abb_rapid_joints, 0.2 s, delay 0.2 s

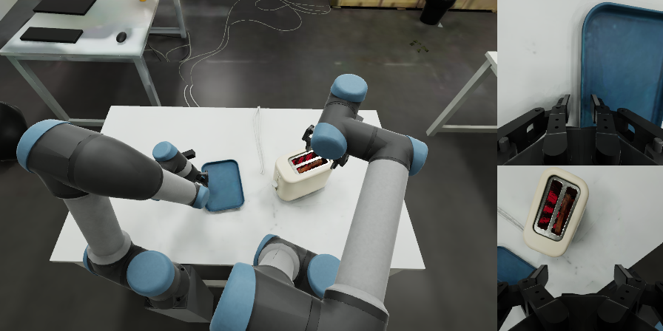R joints -204 -117 115 -89 -89 18, 330 -246 351, 2 0 -100, -67 -75 -1, 85. L joints -200 -75 143 -167 -106 -32, 396 180 28, 5 -31 -95, 19 -93 31, 27. Camera -160 -27 1065, 54 1 -84, 2 -100 0
T_ROB_R: MoveAbsJ [-204.1,-117.2,114.9,-88.5,-89.4,18.0], vmax, fine, tool0;
T_ROB_R: g_MoveTo 84.9;
T_ROB_L: MoveAbsJ [-199.6,-74.6,142.5,-167.2,-105.8,-32.0], vmax, fine, tool0;
T_ROB_L: g_MoveTo 27.1;

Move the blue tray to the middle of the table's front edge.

T_ROB_L: MoveAbsJ [-199.9,-74.1,142.5,-167.8,-105.7,-32.1], vmax, fine, tool0;
T_ROB_L: g_MoveTo 26.7;
